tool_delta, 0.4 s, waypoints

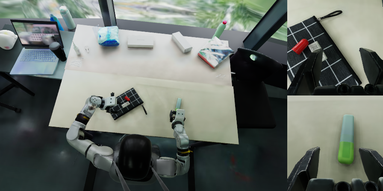R 218 1018 309, 9 54 83, 99 1 -11, 52. L -119 964 316, 77 64 0, 1 0 -100, 48. Camera 1065, 2 92 38, 100 -2 0

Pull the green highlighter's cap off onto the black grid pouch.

R499510498497501501501 L524511519488497509504
